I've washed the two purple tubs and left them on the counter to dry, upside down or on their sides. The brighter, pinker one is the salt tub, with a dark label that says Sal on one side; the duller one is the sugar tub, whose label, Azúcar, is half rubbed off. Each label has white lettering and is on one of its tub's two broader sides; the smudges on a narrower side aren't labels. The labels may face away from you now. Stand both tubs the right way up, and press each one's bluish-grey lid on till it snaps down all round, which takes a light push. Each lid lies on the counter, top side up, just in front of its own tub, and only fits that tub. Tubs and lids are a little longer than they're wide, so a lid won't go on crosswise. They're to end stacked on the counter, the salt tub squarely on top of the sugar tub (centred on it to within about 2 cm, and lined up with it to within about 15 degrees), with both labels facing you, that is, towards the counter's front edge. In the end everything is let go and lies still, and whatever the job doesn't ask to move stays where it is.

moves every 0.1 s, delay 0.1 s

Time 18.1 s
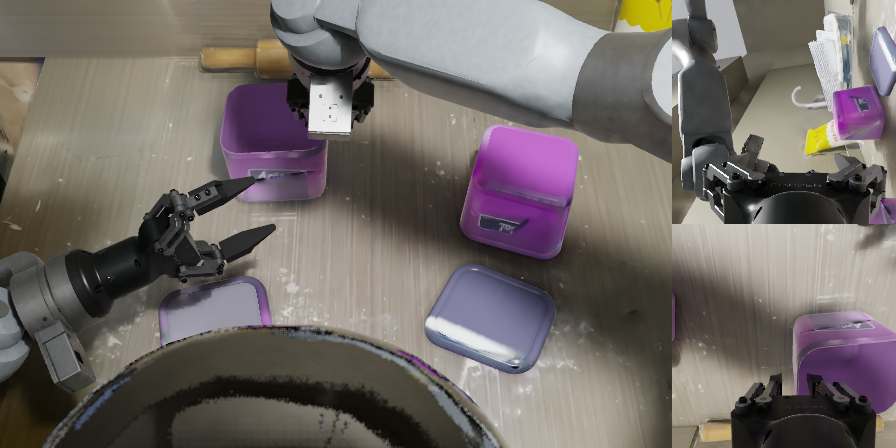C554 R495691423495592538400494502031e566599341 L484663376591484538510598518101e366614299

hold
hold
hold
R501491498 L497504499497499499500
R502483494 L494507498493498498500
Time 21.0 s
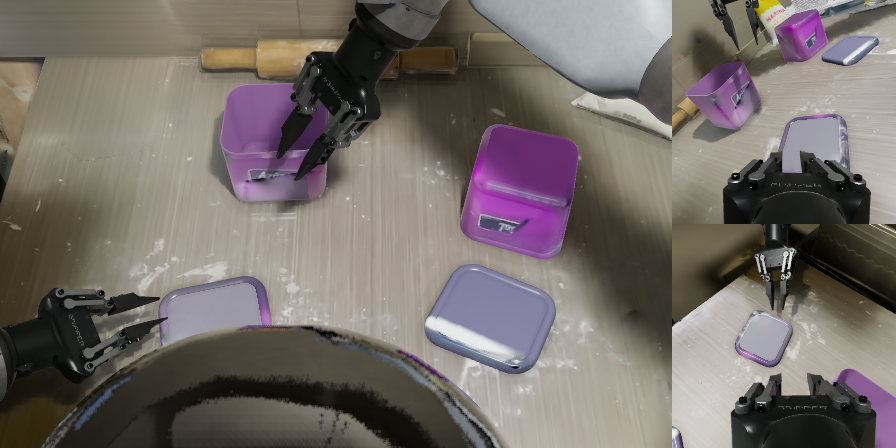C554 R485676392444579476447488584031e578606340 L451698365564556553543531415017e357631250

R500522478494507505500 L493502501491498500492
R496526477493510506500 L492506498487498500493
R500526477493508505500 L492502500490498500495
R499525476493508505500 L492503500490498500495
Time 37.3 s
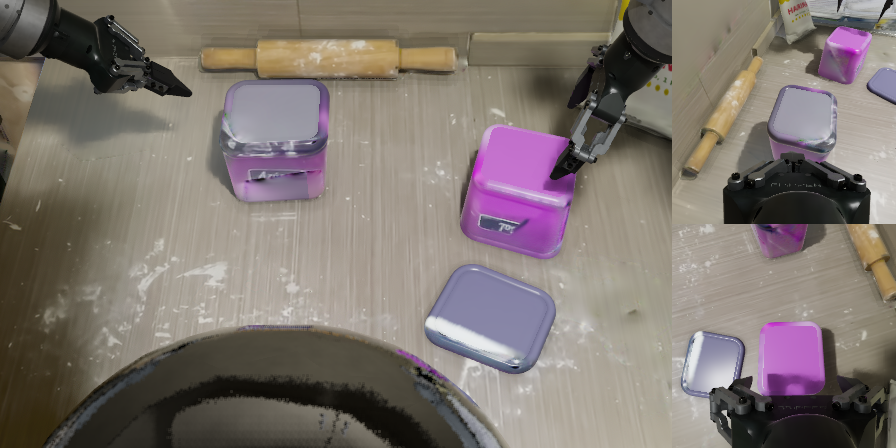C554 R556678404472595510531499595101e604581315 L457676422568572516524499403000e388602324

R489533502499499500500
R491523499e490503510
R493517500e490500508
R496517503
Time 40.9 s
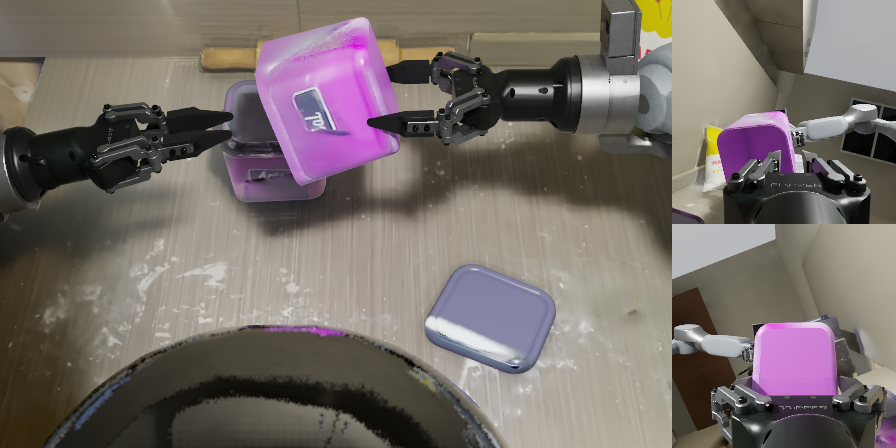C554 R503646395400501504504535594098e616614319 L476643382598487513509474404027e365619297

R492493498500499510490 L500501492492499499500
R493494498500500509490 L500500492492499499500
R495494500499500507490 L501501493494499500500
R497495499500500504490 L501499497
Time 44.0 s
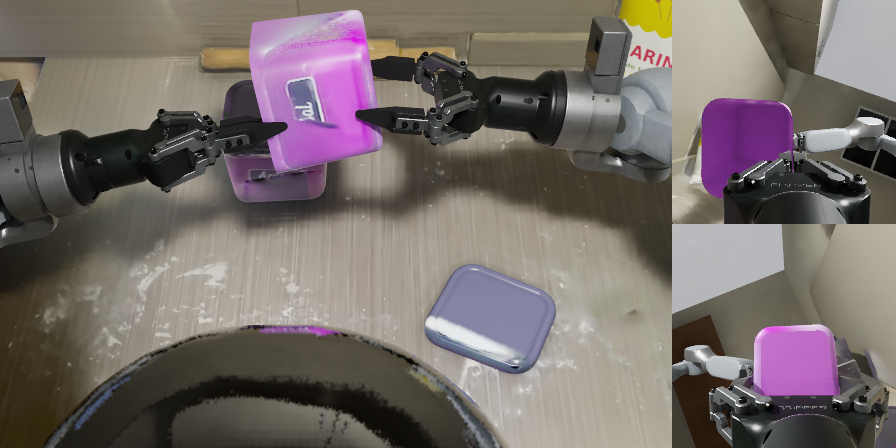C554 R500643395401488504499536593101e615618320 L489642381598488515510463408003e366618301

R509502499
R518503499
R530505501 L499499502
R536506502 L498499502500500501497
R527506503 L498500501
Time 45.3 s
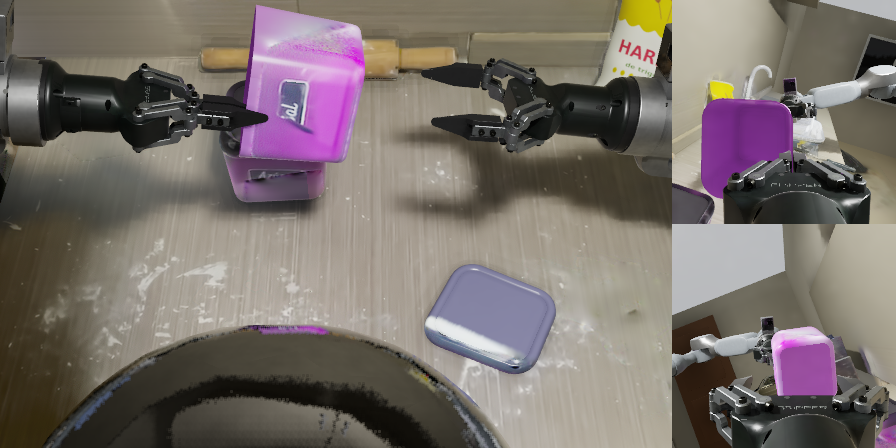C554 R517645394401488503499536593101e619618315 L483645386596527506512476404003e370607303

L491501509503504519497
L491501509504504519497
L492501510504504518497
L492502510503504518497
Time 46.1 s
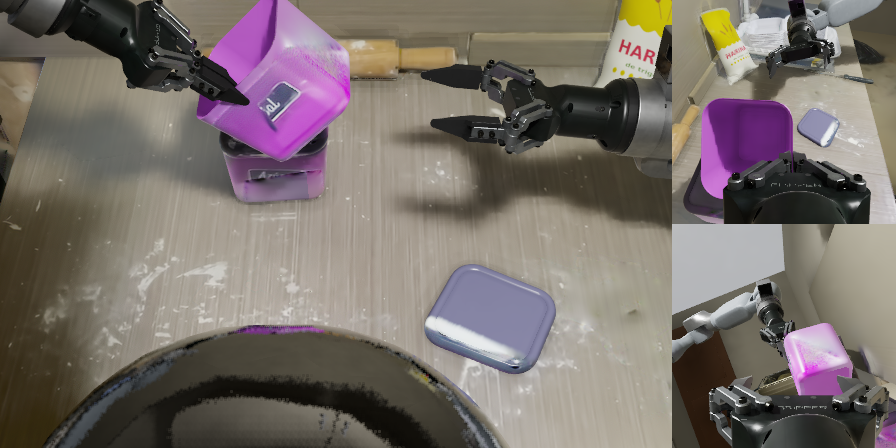C554 R517646394401488503499536593101e619619315 L478648394568573501509492401003e386588314

L498504516502502519497
L498504516502501519497e541467513
L498504516503501519497e545466512
L498504516503502520497
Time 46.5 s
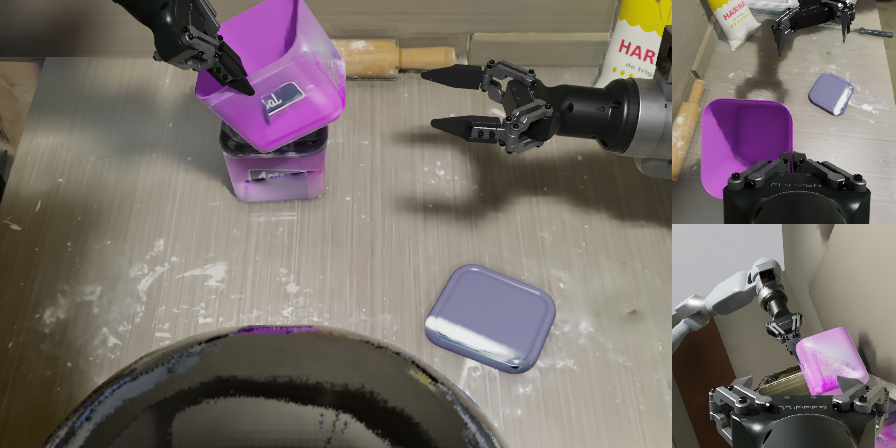C554 R517646394401488503499536593101e619619315 L479651399546589502506499400003e402577320

L497506517502501520497
L498505517502501520497
L497506516503501519497e552484509
L498509515503501518497e552487508
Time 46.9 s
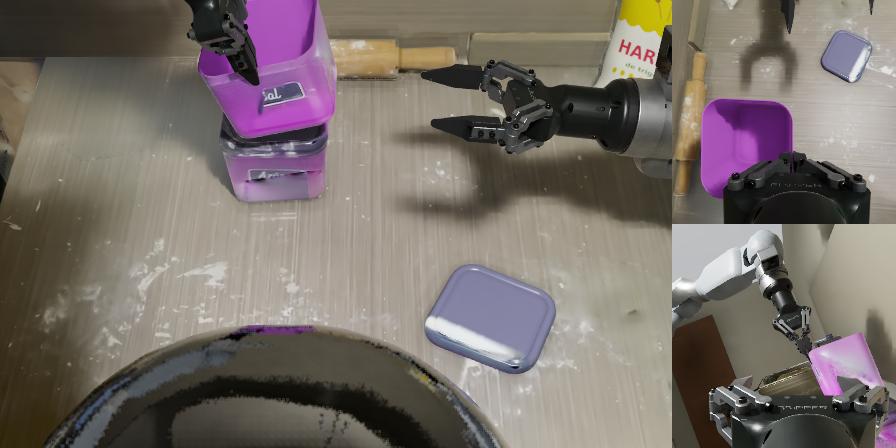C554 R517646394401488503499536593101e619619315 L479654405520598504502504400003e421570325

L496512512502500515497
L497512508502500511497
L495513505501500508497
L497508504501500505497
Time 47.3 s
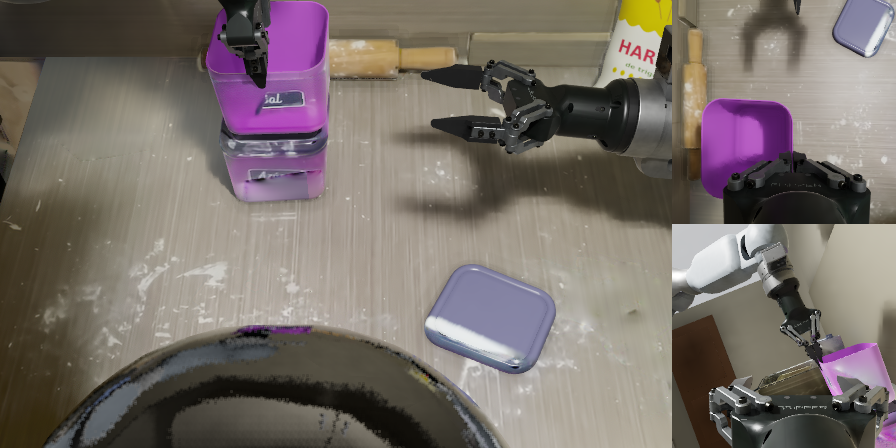C554 R517646394401488503499536593101e619619315 L479659407503600506499506400003e433567326

L497507503501499503497
L497506503
L497508501
L497508501
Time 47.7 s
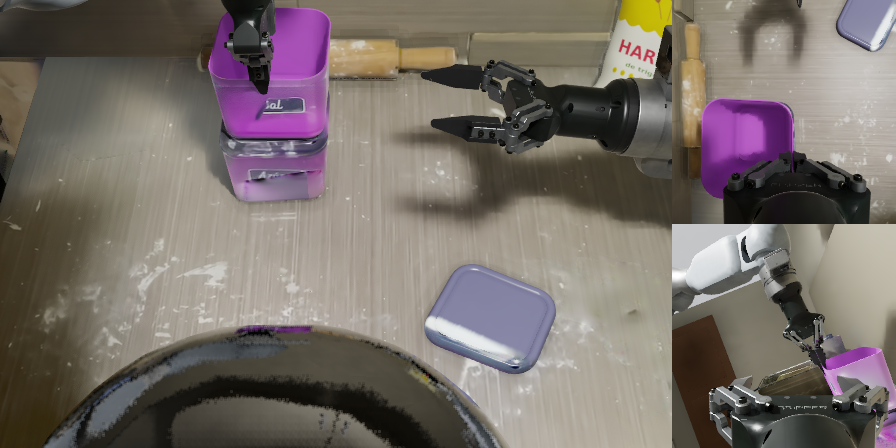C554 R517646394401488503499536593101e619619315 L479662408502600507499507400003e435568327

L497508501500499502497e506500501
L497509501e507500501
L497509501
L496508500
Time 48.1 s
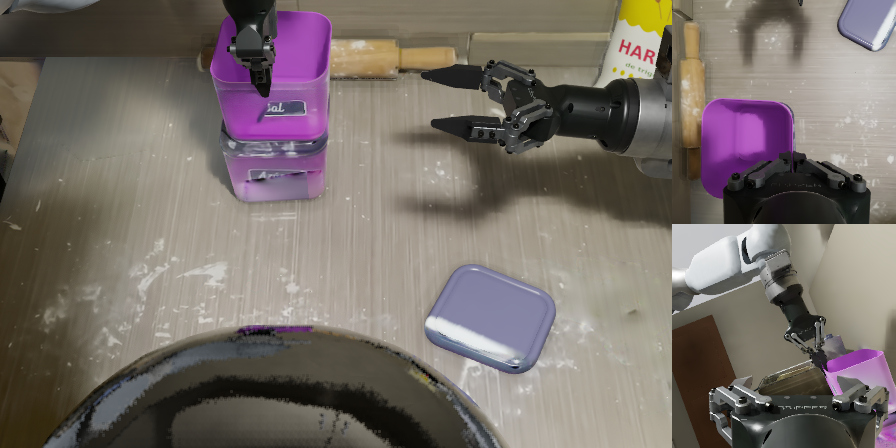C554 R517646394401488503499536593101e619619315 L480662408502600507499507400003e436568327

L496508500
L496508500
L496508500
L496508500
L496508500
L496508500
L496508500500500502529
L496508500500500502529
L497506498499500502522
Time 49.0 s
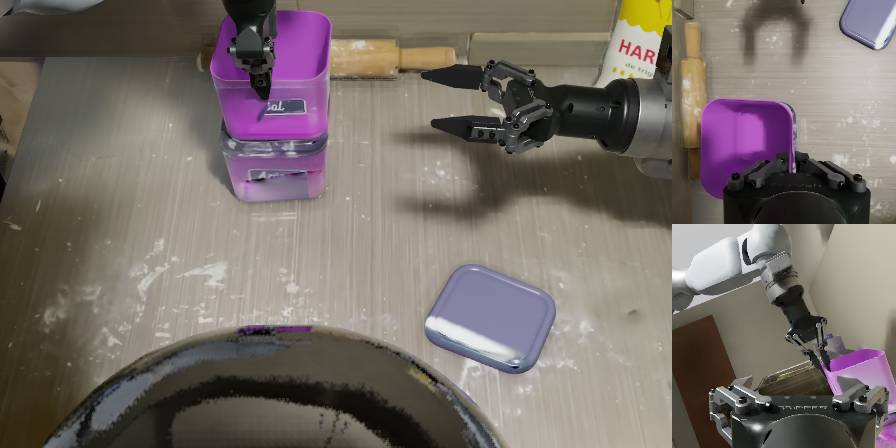C554 R517646394401488503499536593101e619619315 L479664408501600507499507400026e436568327

L498500500500500501506
hold
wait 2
R506503492502501497496 L499491500
R512506484504502494500 L499482499
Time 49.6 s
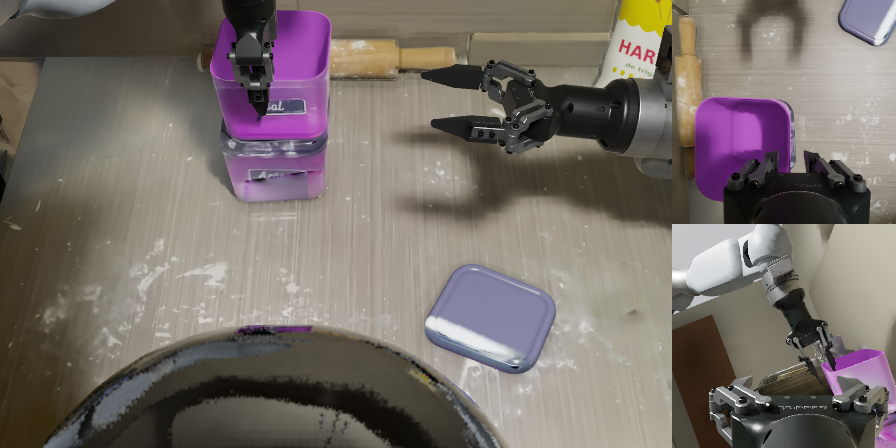C554 R518647393401490504500536593100e621618312 L479664408499600506499506400031e437567327

R518504477506504493486 L501475500
R518504472507504492488 L503474498501500499500
R517503472507503492492 L503477497
R517502472507503492487 L509488491500500495500
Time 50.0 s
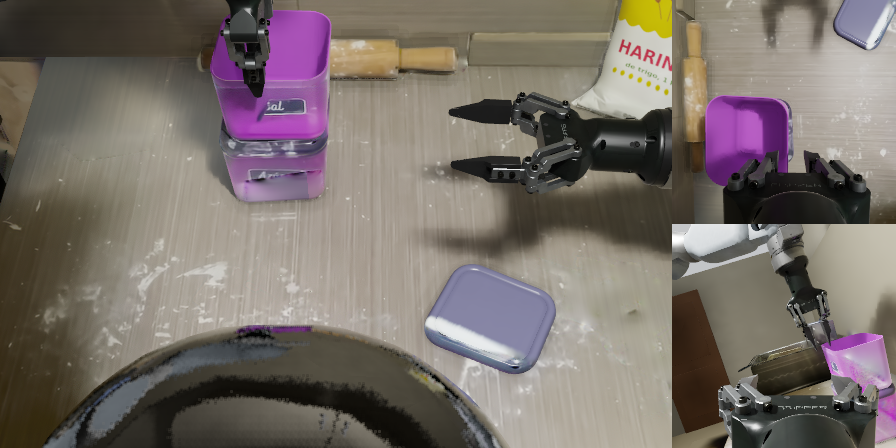C554 R525651383400503509510527596087e630614299 L479654407500600507499507400031e436565324

R518503471507504491489 L515499486500500492500
R518504471507504491492 L515505483499500492500
R516505474506504492487 L519511478498500491492
R516508477505504492488 L522517477499500490492
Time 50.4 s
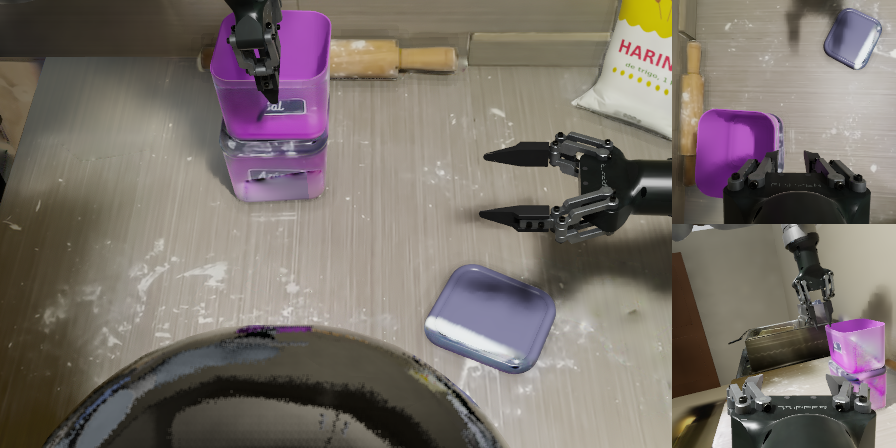C554 R532655372403517516519516597073e637614282 L485655401513599506502506400029e430563322

R517509477505504491492 L522520474498500490494e481499493
R510503486503502495500 L515513481498501494500e494496494
R508508492501502495491 L512513484499500494494
R512522493500503491491 L519516481500499490495
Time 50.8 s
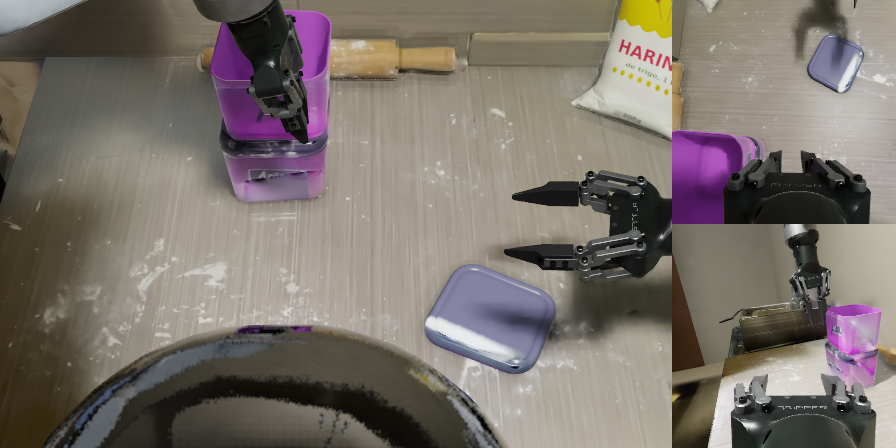C554 R538660365406527521525510596063e640617269 L492661394525597505503504400021e423564320

R515526493500504491494 L522521474498500489500
R509514496501502495500 L514515481498501494500e496498496
R508515498500502494491 L514516486499501493494e499498498
R512525499499504491491 L518519489501500491494
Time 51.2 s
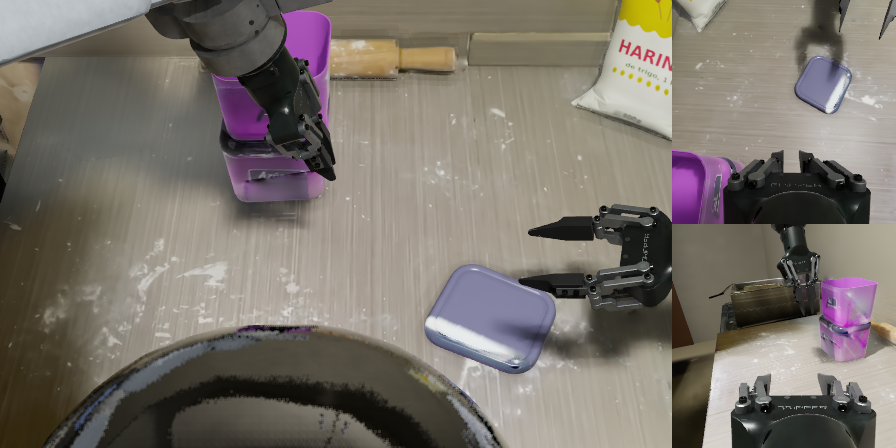C554 R543670363411538525530507595055e641620263 L500667387537593504504503400017e417566320

R515530498499504490494 L518527483499500489500
R509517498499502494500 L513518486498501493500
R508517499499503495491 L513519490499500493500
R512526499499504492492 L520523495501500489500e490517509
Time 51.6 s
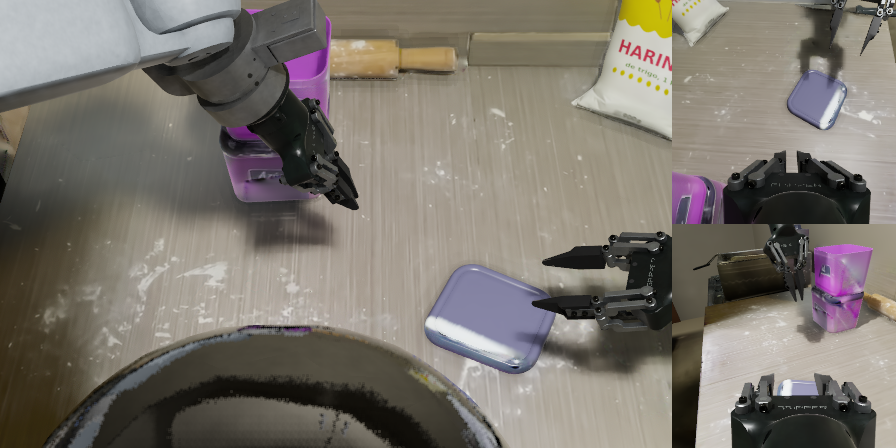C554 R548680362417549529536505593046e641621260 L506675383549587504505502400013e412571322

R514531497498504490494 L519533489499500488500e488524512
R508519498499502494500 L511521493499500493500
R508518498499502495491 L512520493499500492494
R512526498499503492491 L519523496501500489494
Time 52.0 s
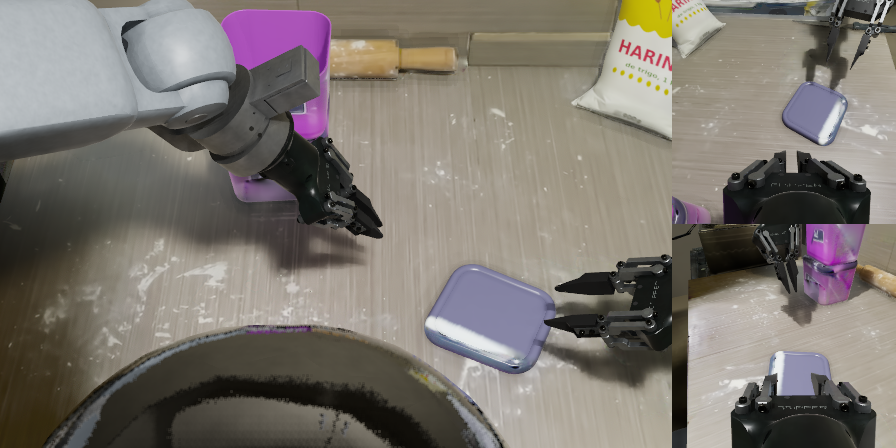C554 R553690362425558531540503591038e641622258 L512685381561579504505502400010e408579326

R512528496498503491494 L518531491499499489500
R507517497499502494500 L513519493500500493500
R504509499500501497500 L510514495500500494494
R503507499500501498500 L511513498500500493494
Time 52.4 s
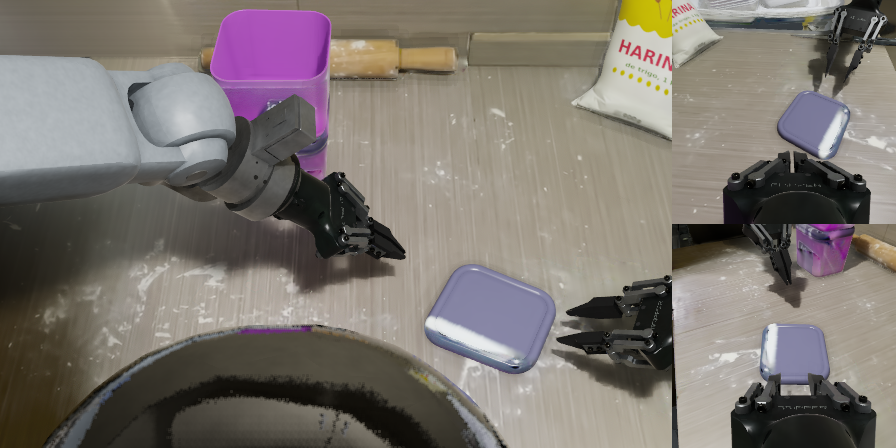C554 R557698361432566533544501590033e641623257 L518694379570571504506501400000e406588330

R503507499 L509516496499500494500
R502505499499501499500 L507511499500499495500
R502504500 L506508500501499496500
R501503500500500499500 L505507499
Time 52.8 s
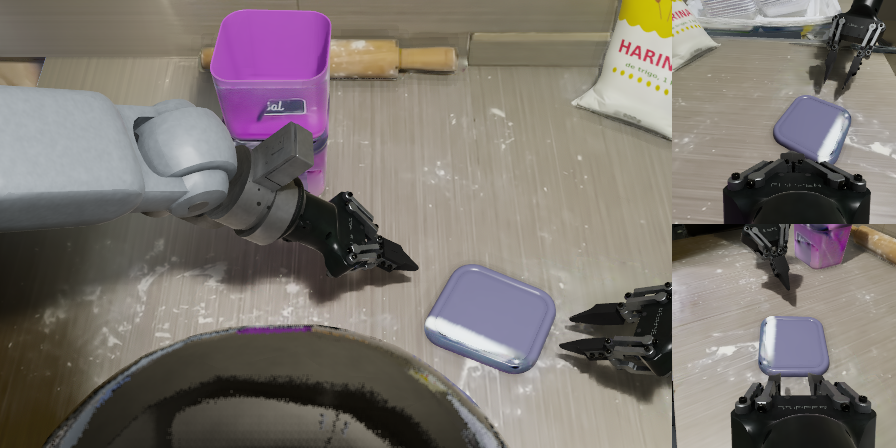C554 R558701360434567533545501589033e641623257 L521699378575566504506500400000e405593333

R501503500 L505506498500500497500
R501503500500500499500 L506505499500500497500e497512503
R501503500 L504506500500500497500
R501503500500500499500 L504504501501500497500
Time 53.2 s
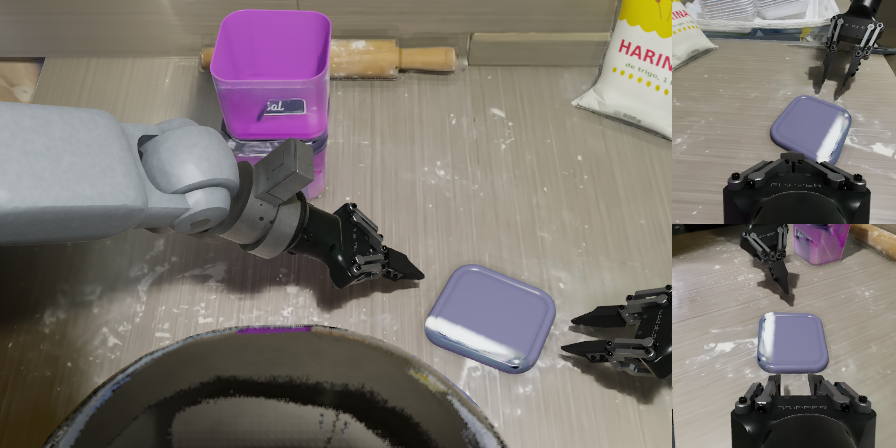C554 R558702360434568533545500589033e641623257 L523702377577563504505499400000e405597334

L502503501
hold
hold
hold
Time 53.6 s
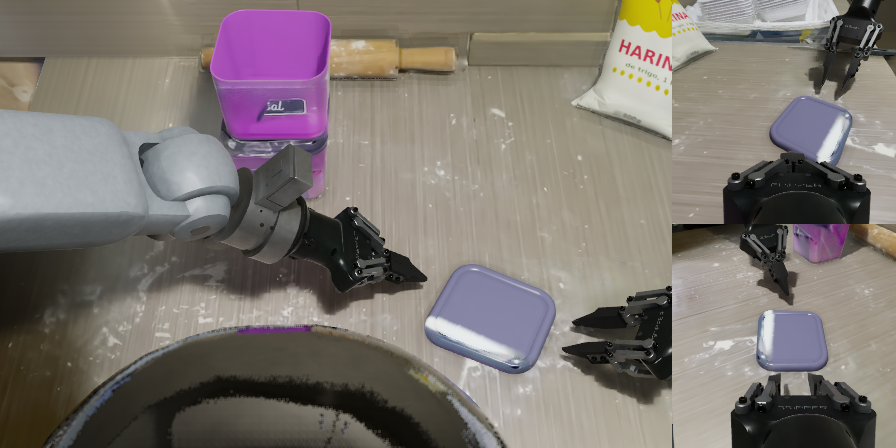C554 R558702360435568533545500589033e641623258 L523702377578562504506500400000e405599334

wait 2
R498503500 L501504500
R497507501 L502508500
R495510501 L503513498
R494513501500501500500 L505515498
R494512502 L505514497
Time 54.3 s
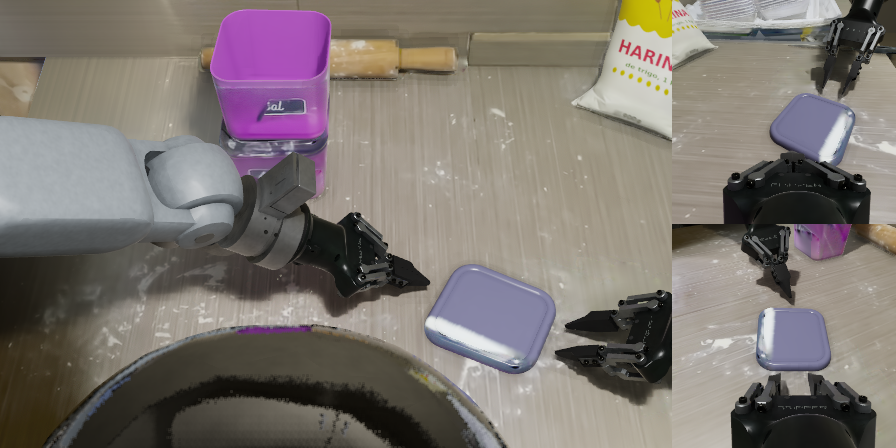C554 R557706361436569534546499589033e641622261 L524707377578562505506500400000e406601335

R492508501 L506511497
R493503502 L506506496
R494501502 L507503494499501500500
R496500501500500501500 L506500493
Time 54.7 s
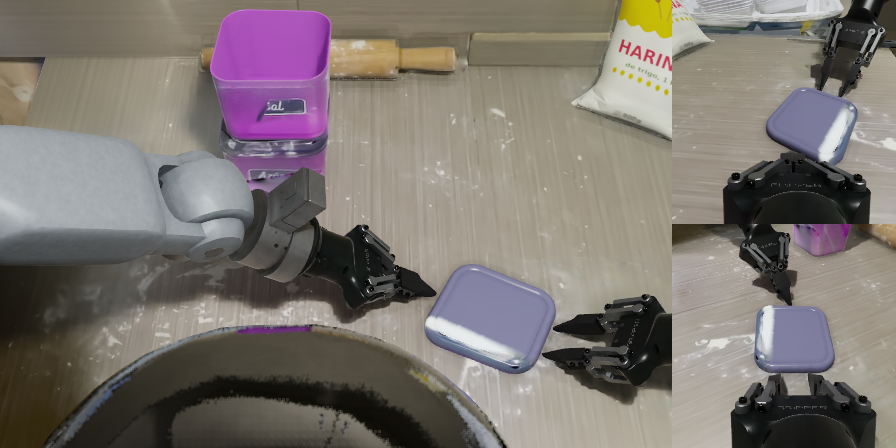C554 R554708362436569534546499589033e641621264 L526710376578562505506500400000e408603337

R497499500 L506499492499502499500
R497494499 L506494491
R497489499 L505489491
R497481500 L505482492
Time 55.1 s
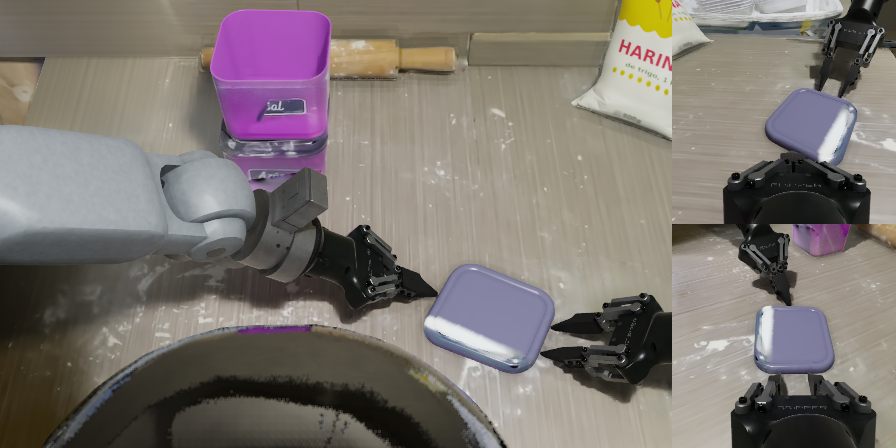C554 R554708361436569533546501589033e641621263 L526708375578562504506500400000e408602336

R497474502 L505477494
R497481502 L505485494
R496490502 L504494494
R496495501 L504498492
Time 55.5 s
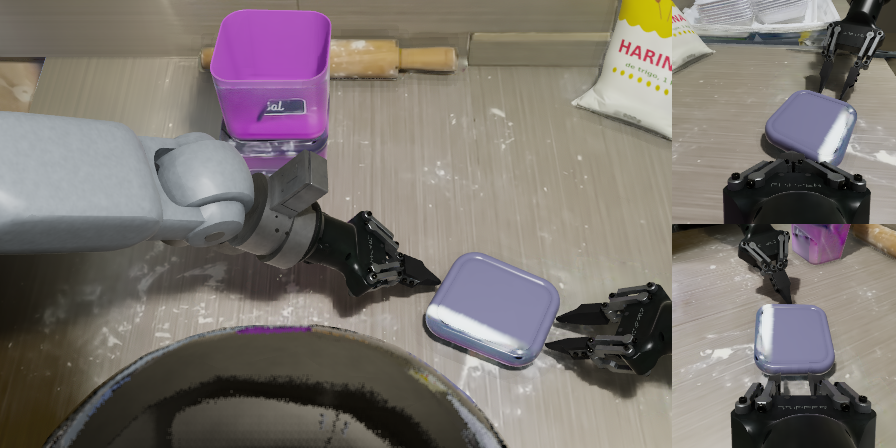C554 R554703362436569534547500588033e641621262 L527703376578562504506500400000e406599335

R496495501 L504498492
R496495501 L504498492
R497495501 L504498493
R497495501 L504498493
R497495501 L504498493
R492487505501498501500 L500491496499501500500
R488479509 L495483499499500500500
R483466516502497501500 L489470506499498499500
R479460519501495501500 L485464508499498499500
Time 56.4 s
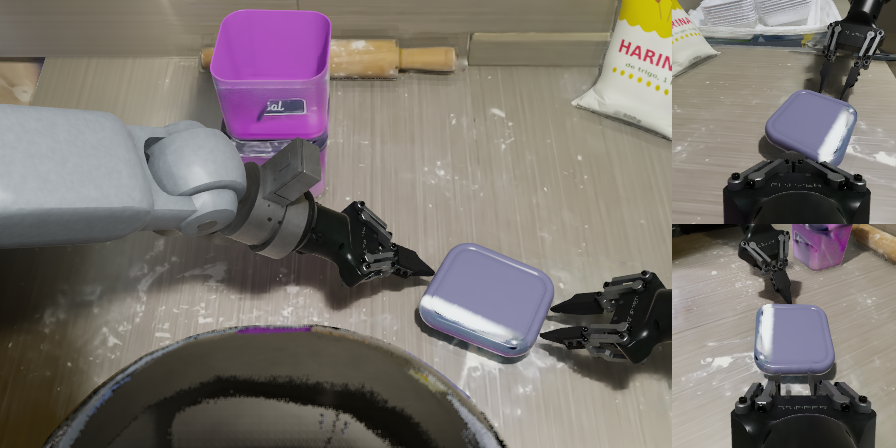C554 R551697364435569532545501589033e640618266 L523697378578562506508499400000e403596332

R477455523502495500500 L483459511500498499500
R477455523502495500500 L482458511500497499500
R477454523502495501500 L482458511500497499500
R477455523501495501500 L483459511500498499500
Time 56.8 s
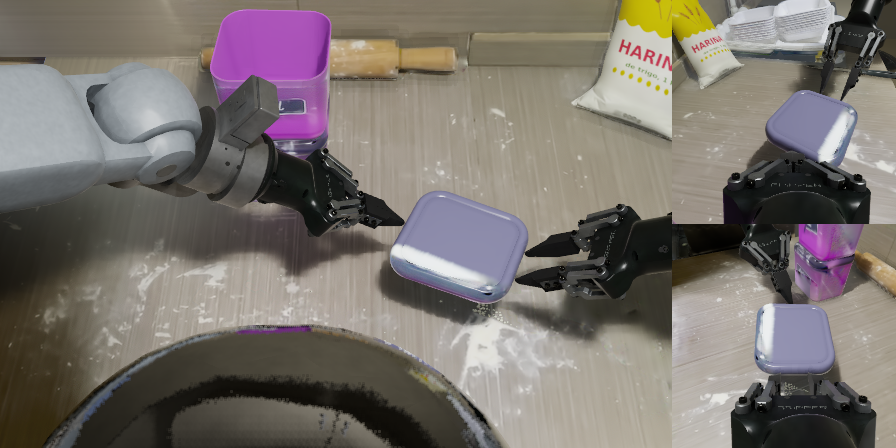C554 R543681373433569528539501592033e638611277 L514681385578562510514499401000e396590325

R477455523501496500500 L483459512500498499500e485493483
R476454523502496500500 L483458513500497499500e486494484
R476453523502495501500 L483457513500497499500
R477454523502495501500e479468526 L483457513500497498500
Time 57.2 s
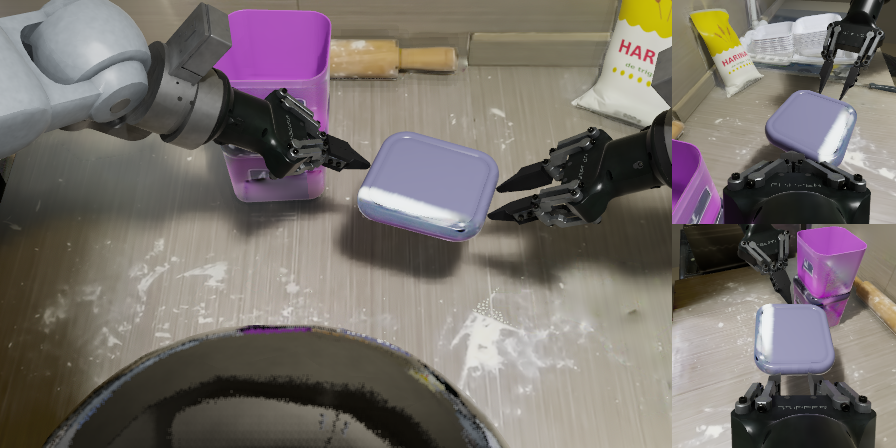C554 R534665382432569523534501594033e632602288 L505665392577562515519499402000e391586318

R476454523502496500500e477467525 L483457513500497498500
R476455522502495500500 L483458513500497499500
R475464523502495501500 L483467514500497499500
R474472524501495501500 L482476514500497499500
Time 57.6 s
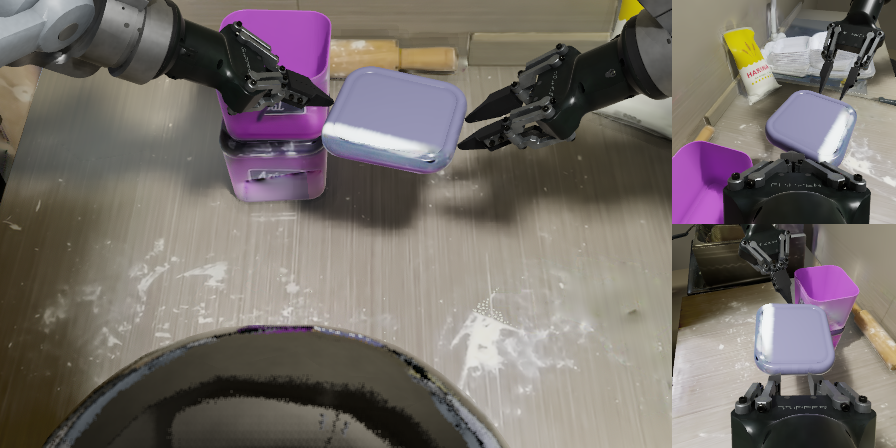C554 R526650391431570520528500596033e623592299 L496650400576562520525499403000e388583314

R479482518501496501500e476482521 L487485509
R477488519501496501500e474485522 L485491510500498499500
R473493522501494500500 L481496512500496499500
R472495521501494501500 L481498512499496499500
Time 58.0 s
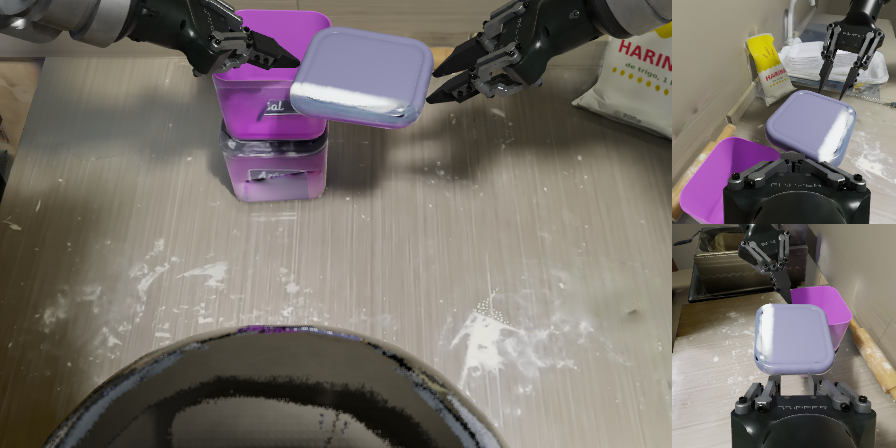C554 R518646400430570516522500598033e613587309 L487647406575561524531499405000e386583312

R473495522500495501500 L482498513500497499500
R471495523500495501500 L480499514500497499500e495508500
R471495522501495501500 L480501513499497499500
R473495520501495502500 L483499512499497499500
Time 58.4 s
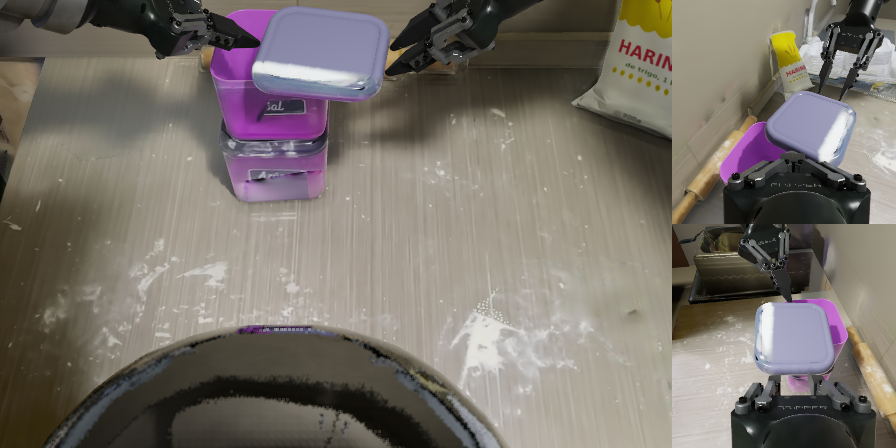C554 R509647409430571511515500599033e601587321 L478648414574561529537499407000e384585311

R475495519501495502500 L485499511500497499500
R478496516501496501500 L488500509500498499500
R481496513500497501500 L492500506499499499500
R486495508500497501500 L496499503
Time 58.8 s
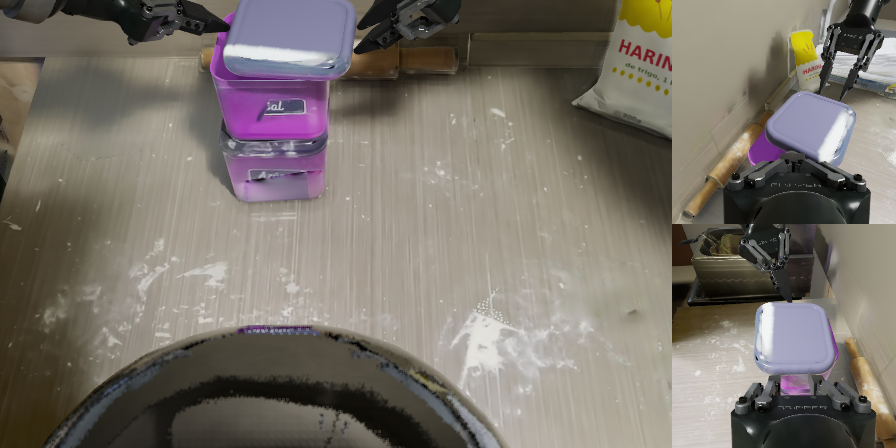C554 R502647416430571508511500599033e592589328 L471648419573561533542499409000e384586312

R488497506 L499502501500500499500
R489498505 L500503501
R489499504501498502500 L500504499499500499500
R489499503501497502500 L501503499
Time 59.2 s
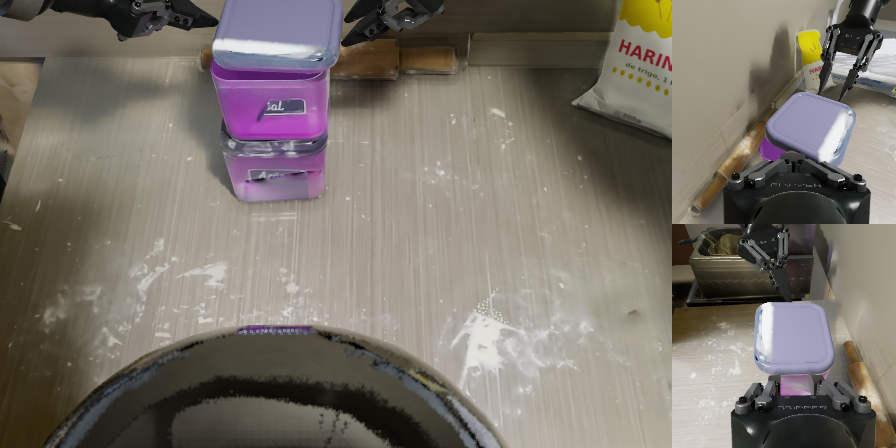C554 R499648419429570507509500600033e587590332 L468649421572560534543499410000e383587312

R490498503 L501503500499500500500
R490498503 L501503500
R490498503500498501500 L501502500500500499500
R492497501 L503502498
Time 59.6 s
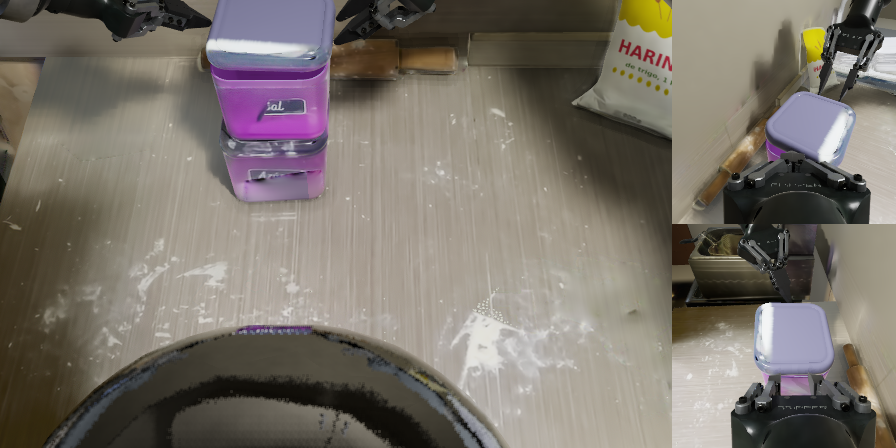C554 R498649421429570506508500600033e584592333 L466650423572560535545499411000e383588312

R493496500 L505500497
R495496499 L507500496
R495496499 L507500496
R495496498 L507499496
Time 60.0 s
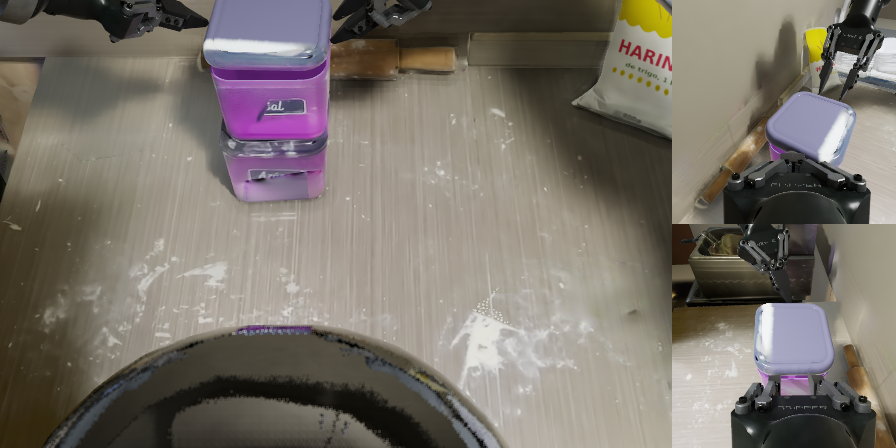C554 R497650421429570505507500600033e582592334 L466651423572560536545499411000e383588312

R496496498 L507499496
R496496498 L507499496
R495496498 L507499496
R495498498 L507502496
R496500498501499500500 L507505496500501498500
R495503498501498499500 L507508496
R495504498 L507509495499501498500
R495503499 L507507495
R496502498 L507505495
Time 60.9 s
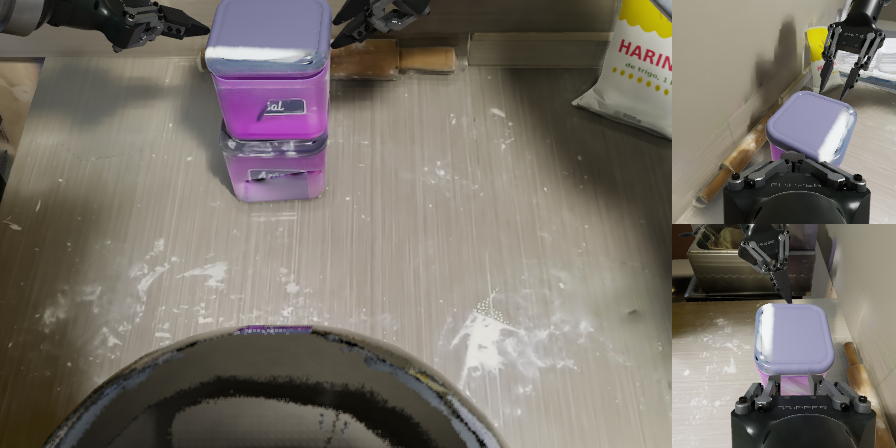C554 R497652421430572505506499600033e582593335 L466654423572559536546499411000e382590312

R498500499 L505502496
R499498499501500500500 L502501498
R502494500 L496497499
R504489500 L490493500500500500500
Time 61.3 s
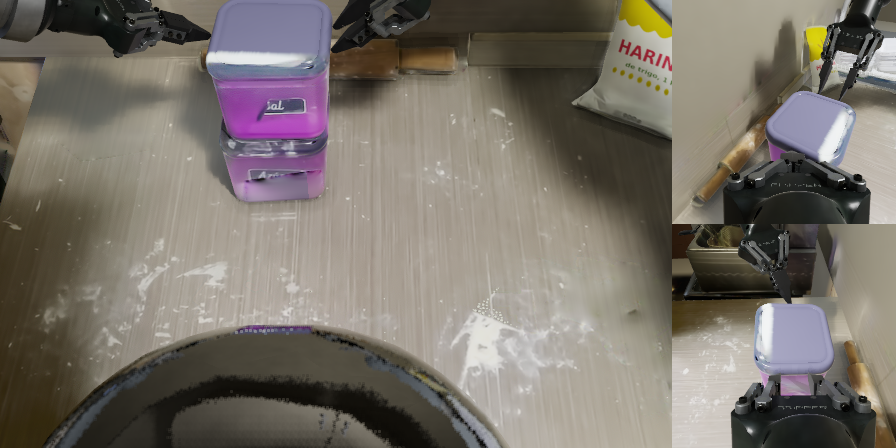C554 R497652421431572505506499600033e582593335 L465654422573558535545498411000e382590312

R496486501 L485487502
R488485502 L483483501
R473489500 L487486501
R466492500 L493492501
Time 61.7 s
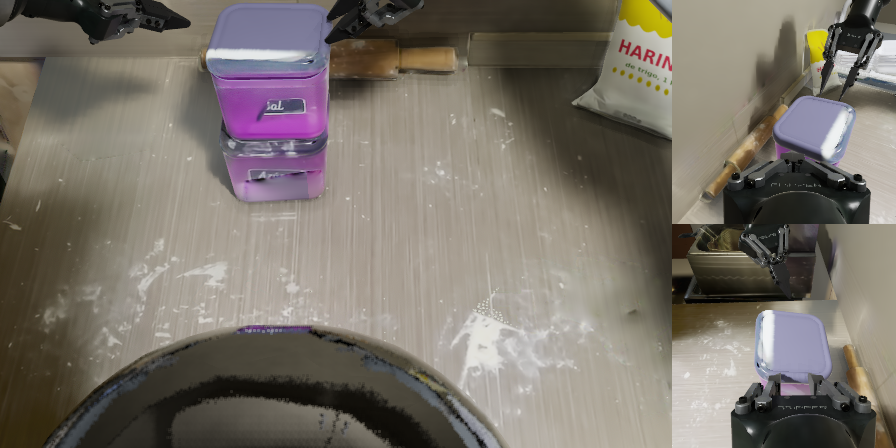C554 R493649422431572506507499600033e579592335 L460649423573558536545498411000e381589311

R474495500 L497497500
R481502501 L499498499
R483506503e492510506
R486504500e495510505
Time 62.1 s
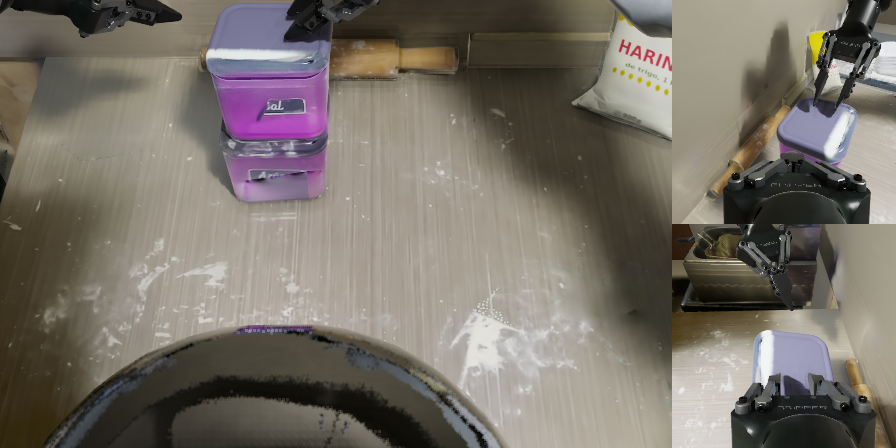C554 R483650422431572506506498600033e574592337 L459649423573558536545498411000e381589311

R493505499499500500500
R499508501
R499511500
R500510499
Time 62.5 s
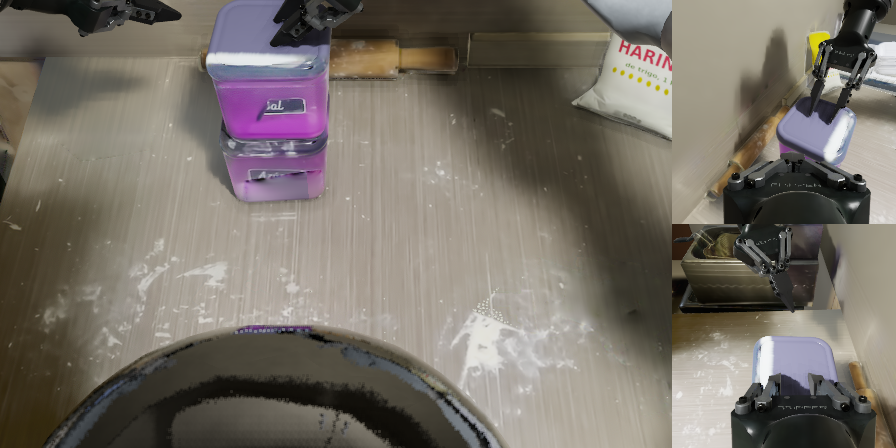C554 R481651422431572506507498600033e573594338 L459648423573558536545498411000e381589311

R502512498
R502515498499500498500
R502516498
R503516497498500498500e501510503
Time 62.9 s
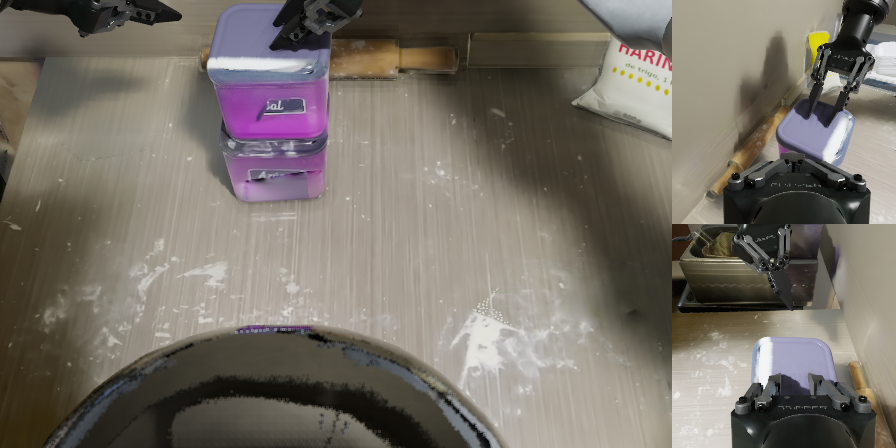C554 R481652422431572506507498600033e574595338 L459648423573559536545498411000e381589310

R503518497498500497500e501511503
R503519497498500497500
R504518497498499497500
R504518497498499497500
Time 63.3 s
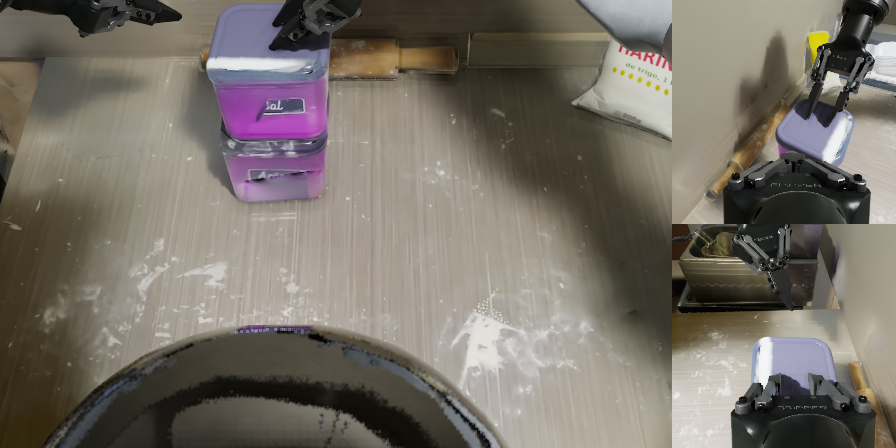C554 R481652422431572506507499600033e574596339 L459648423573559536545498411000e381589310

R504518497498500497500
R503518497498500497500
R503518497498500497500
R503518497498500497500
R503518497498500497500
R503518497498500497500
R504506497499500498500 L498500499500500500514
R505493498500500499500 L495500498500500500511
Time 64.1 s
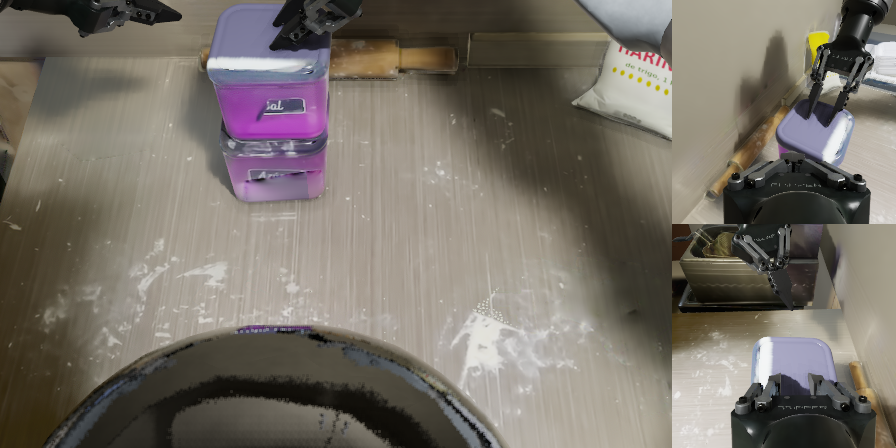C554 R481652422431572505507499600033e575596338 L459648423573559536545498411002e381589310

R514485496500500500518 L492501496500500500531
R522478495500500501518 L491501494500500500524
R529480495501500501535 L491501494500500500538
R527488493501500501526 L492500495500500500526
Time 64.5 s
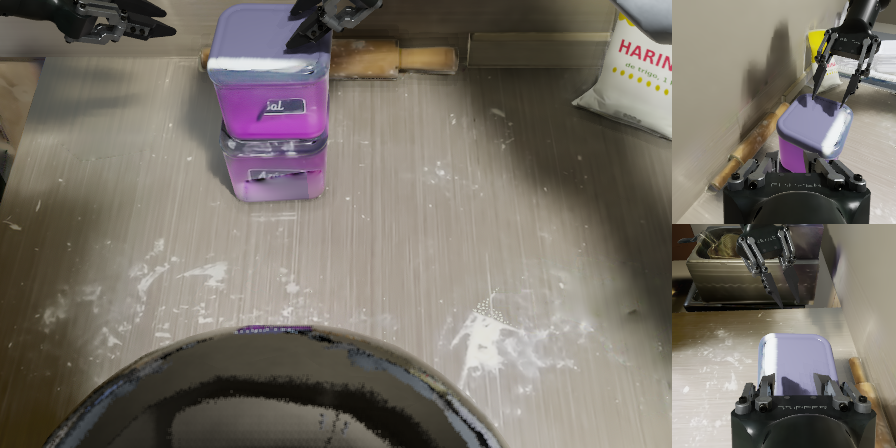C554 R489647420431572505506499600056e579594336 L455649421573559536545498411040e379589308

R521495493500500500516 L494500496500500500515
R516496495500500500527 L495500497501500500526
R514495495500499500524 L496501497501500500523
R514495497500500500516 L496501498500500500515
